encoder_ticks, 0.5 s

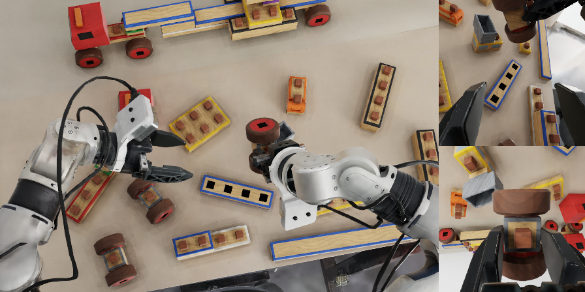R joints -90 -71 65 -16 -28 -39 59, 311 -82 152, 54 20 -82, -20 97 10, 31. L joints -92 61 -85 22 -81 25 -67, 311 49 156, -6 -88 -47, -92 -13 37, 60. Camera 70 17 929, 31 -3 -95, -10 -100 0
1023,1245,2789,1867,1734,1607,2715,31,1002,2737,1084,2302,1132,2332,1286,60

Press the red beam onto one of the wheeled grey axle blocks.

1042,1195,2798,1924,1906,1729,2794,0,1002,2737,1084,2302,1132,2332,1286,59
